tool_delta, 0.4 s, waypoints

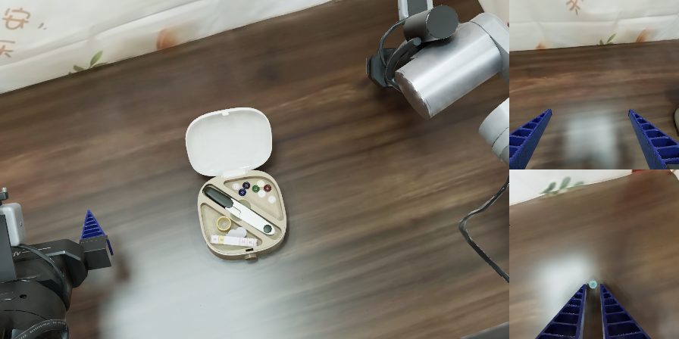R 223 867 492, -3 85 53, 100 0 5, 21. L -260 766 217, -13 57 81, 99 -2 17, 103. Camera 881, 0 94 35, 100 0 0

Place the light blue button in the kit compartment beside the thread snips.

R498500503500500500482
